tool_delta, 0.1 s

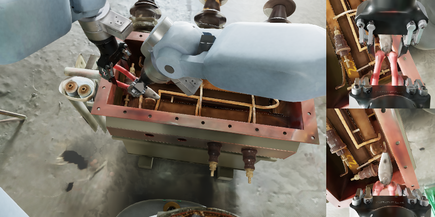R -81 629 347, -39 89 25, -54 0 -84, 51. L -120 629 374, 11 99 -8, -54 -1 -84, 58. Camera 1380, 0 92 40, 100 0 0

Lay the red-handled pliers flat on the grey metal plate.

R499500500500499500519 L500501501500500500459
